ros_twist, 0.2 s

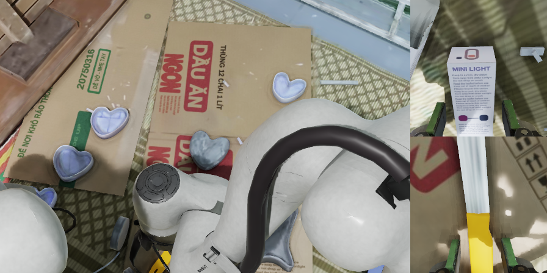R 267 91 21, 0 0 -100, -61 -79 0, 44. L 230 361 28, -16 -9 -98, 53 -85 -1, 58. Camera -108 29 1202, 48 -1 -88, -3 -100 0

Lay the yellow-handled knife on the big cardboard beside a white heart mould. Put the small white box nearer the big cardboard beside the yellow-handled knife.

right_twist: {linear: {x: 0.003, y: -0.001, z: 0.001}, angular: {x: 0.00, y: 0.00, z: 0.00}}
right_gripper: {position: 0.003}
left_twist: {linear: {x: 0.000, y: -0.001, z: -0.002}, angular: {x: 0.00, y: -0.01, z: 0.00}}
left_gripper: {position: 0.037}
